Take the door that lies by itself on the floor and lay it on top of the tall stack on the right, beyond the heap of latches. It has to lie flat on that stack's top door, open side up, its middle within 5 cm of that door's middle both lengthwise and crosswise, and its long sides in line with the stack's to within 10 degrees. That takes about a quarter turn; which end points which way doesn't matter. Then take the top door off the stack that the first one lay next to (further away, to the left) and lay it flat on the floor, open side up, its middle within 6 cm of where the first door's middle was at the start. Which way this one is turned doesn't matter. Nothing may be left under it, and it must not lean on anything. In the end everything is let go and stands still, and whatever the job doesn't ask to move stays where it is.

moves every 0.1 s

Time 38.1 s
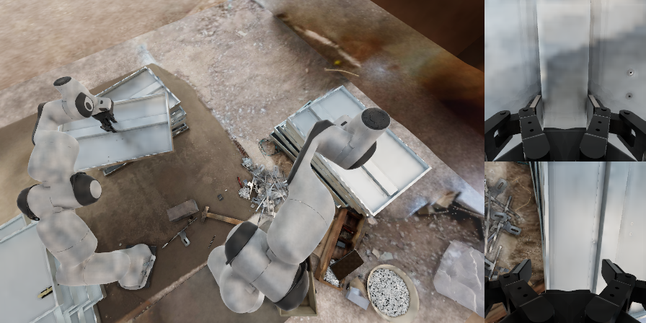C569 R610680335524596516577471556085e518624233 L315726390502600495522495402053e346655277

L499465496504500502490
L501472498503500501490
L501483499
L501495500
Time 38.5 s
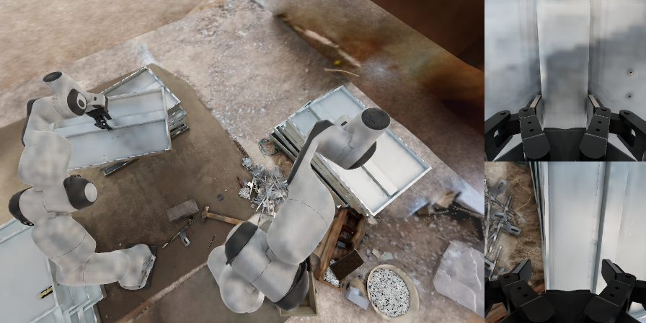C569 R610680335524596516577471556085e518624233 L315717389501600499522499402053e347650273

L500504501
L499508502
L499507503
L499503504
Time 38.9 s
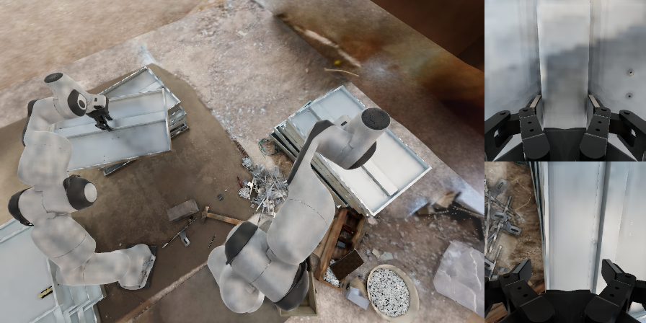C569 R610680335524596516577471556085e518624233 L315719388501600498522498402053e347650273

L499500505
L499498505
L499497505
L499497505
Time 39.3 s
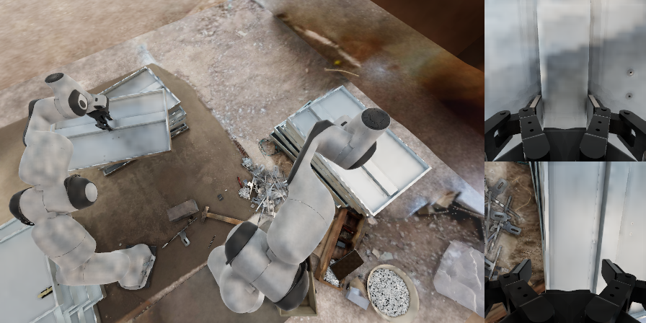C569 R610680335524596516578471556085e518624233 L315719389501600498522498402053e347651274

L499498503
hold
hold
L500501498
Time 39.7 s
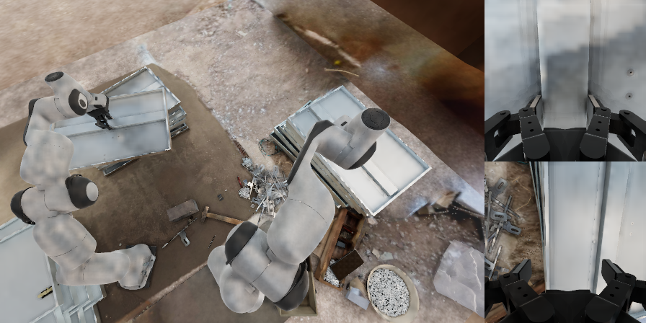C569 R610680335524596516578471556085e518624233 L315718390500600499521499402053e347651274

L500501498
L500500498
hold
hold
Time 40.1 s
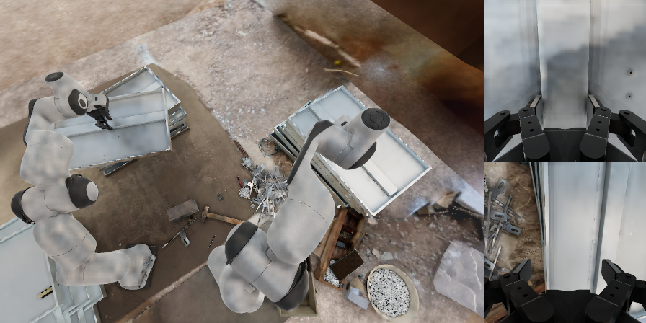C569 R610680335524596516578471556085e518624233 L314719390500600498522498402053e347651274

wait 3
L510500495501499499490
L518500489501498499490
L537500478501495500490
L553499468501493500490
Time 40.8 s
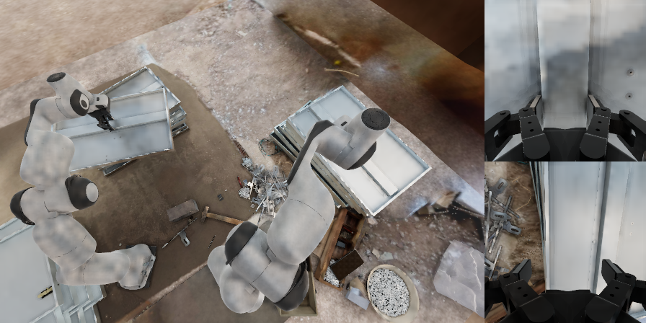C569 R610680335524596516578471556085e518624233 L318719388501600498525497403053e349650272

L569498457501492500490
L577498448501491500490
L580498441502491500490
L579500437502490501490
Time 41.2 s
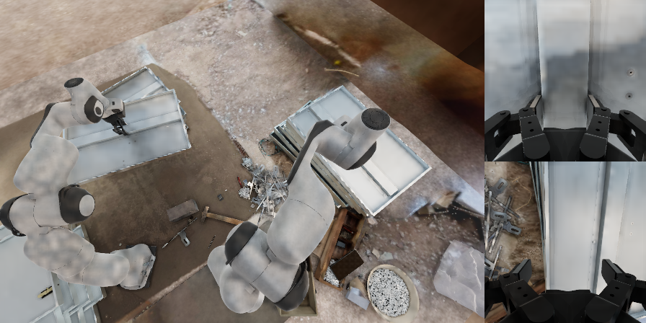C569 R610680335524596516578471556085e518624233 L341718379502600497534496406053e356640262

L577501436502490501490
L575501436503490501490
L574501438503490501490
L573501439504490501490
